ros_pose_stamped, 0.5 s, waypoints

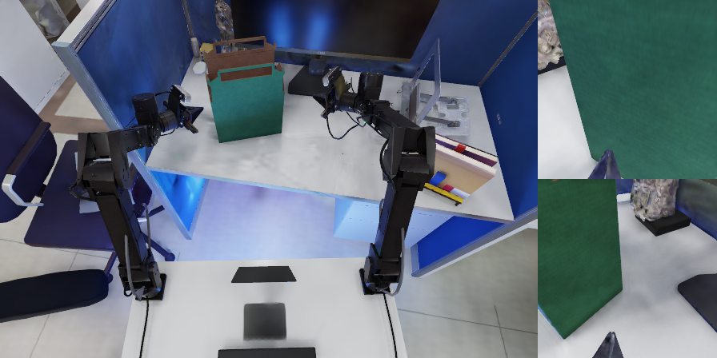R 551 -180 149, 56 75 -35, 80 -60 -3, 0. L 532 198 118, 63 -73 -27, -75 -66 1, 0. Camera -164 0 858, 50 -2 -86, -3 -100 1
right_pose: {position: {x: 0.5514, y: -0.1804, z: 0.1489}, orientation: {x: -0.740, y: -0.357, z: -0.504, w: 0.266}}
right_gripper: {position: 0.0000}
left_pose: {position: {x: 0.5325, y: 0.1976, z: 0.1179}, orientation: {x: 0.725, y: -0.327, z: 0.550, w: 0.254}}
left_gripper: {position: 0.0000}

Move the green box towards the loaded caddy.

right_pose: {position: {x: 0.5905, y: -0.1037, z: 0.1184}, orientation: {x: -0.647, y: -0.457, z: -0.495, w: 0.356}}
left_pose: {position: {x: 0.5316, y: 0.1969, z: 0.1190}, orientation: {x: 0.724, y: -0.329, z: 0.551, w: 0.254}}
left_gripper: {position: 0.0002}
